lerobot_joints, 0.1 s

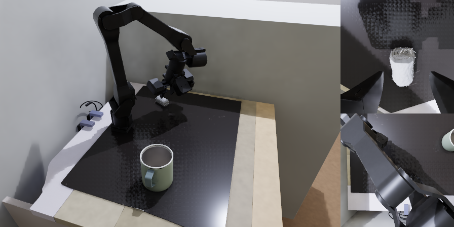R joints 42 85 49 -61 -19 76, 112 180 63, -30 17 -94, -56 -83 3, 46. Camera 374 -613 566, -24 78 -58, 95 30 0
{"j1.pos": 42.3, "j2.pos": 85.0, "j3.pos": 49.4, "j4.pos": -61.0, "j5.pos": -19.2, "j6.pos": 75.7, "grip.pos": 53}

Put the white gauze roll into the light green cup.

{"j1.pos": 42.8, "j2.pos": 85.6, "j3.pos": 48.5, "j4.pos": -59.4, "j5.pos": -19.2, "j6.pos": 75.8, "grip.pos": 54}
